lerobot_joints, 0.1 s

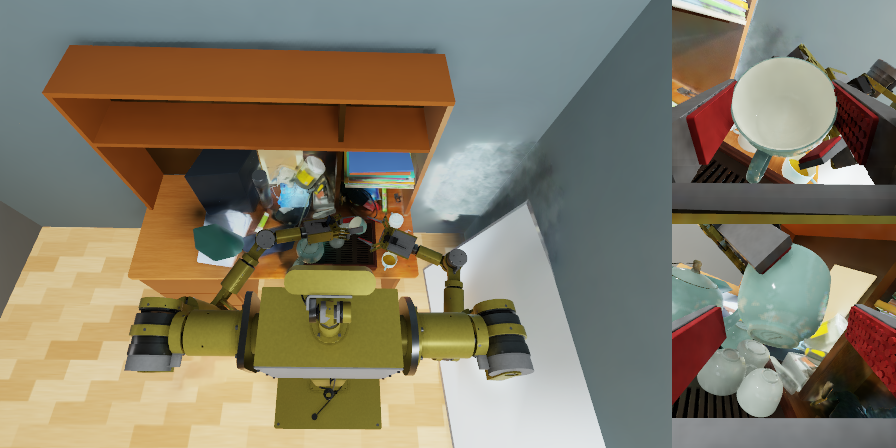R joints -97 100 -85 104 81 -73 68, 452 -123 193, 40 91 3, 80 -37 47, 79. L joints -95 -100 126 -95 -61 45 38, 458 -100 210, 24 -97 -10, -87 -26 41, 59. Camera -143 2 1349, 47 -2 -88, 1 -100 2
{"right_j1.pos": -97.0, "right_j2.pos": 99.7, "right_j3.pos": -85.4, "right_j4.pos": 104.3, "right_j5.pos": 81.1, "right_j6.pos": -72.7, "right_j7.pos": 68.4, "right_grip.pos": 95, "left_j1.pos": -94.9, "left_j2.pos": -99.6, "left_j3.pos": 126.0, "left_j4.pos": -95.5, "left_j5.pos": -60.6, "left_j6.pos": 45.1, "left_j7.pos": 37.5, "left_grip.pos": 71}

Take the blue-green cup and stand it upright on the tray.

{"right_j1.pos": -98.4, "right_j2.pos": 95.5, "right_j3.pos": -83.6, "right_j4.pos": 105.3, "right_j5.pos": 85.1, "right_j6.pos": -74.1, "right_j7.pos": 67.7, "right_grip.pos": 96, "left_j1.pos": -97.6, "left_j2.pos": -97.1, "left_j3.pos": 128.9, "left_j4.pos": -93.8, "left_j5.pos": -62.9, "left_j6.pos": 43.1, "left_j7.pos": 37.6, "left_grip.pos": 64}
